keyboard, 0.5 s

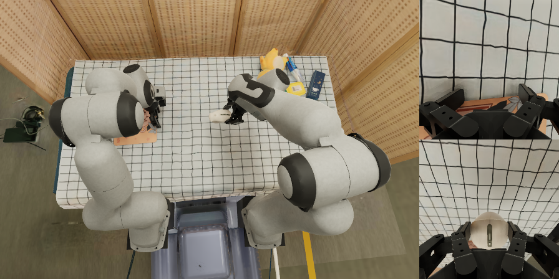R 91 1007 453, -50 86 -4, 10 1 -100, 54. L -236 1163 494, 18 95 -26, 11 -29 -95, 85. Camera 1170, 1 95 32, 100 -1 0

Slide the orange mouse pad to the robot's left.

R> x40 L> x1
